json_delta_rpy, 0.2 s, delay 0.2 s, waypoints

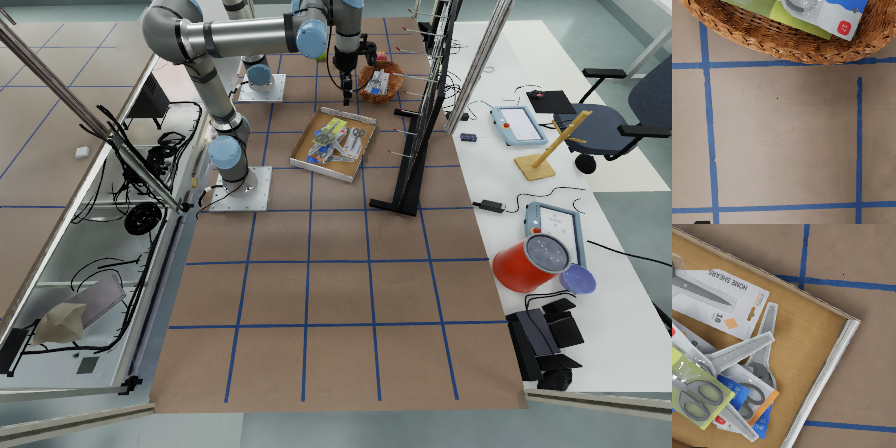R 463 -236 366, -2 -3 -100, 9 -100 3, 88. L 473 355 355, 0 -1 -100, 0 -100 1, 87. Camera 433 -1113 997, -1 48 -87, 100 -1 -1

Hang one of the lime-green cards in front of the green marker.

{"left": {"position": {"x": -3.4, "y": 16.2, "z": -1.3}, "rotation": {"roll": 0.2, "pitch": 0.0, "yaw": 0.0}}}
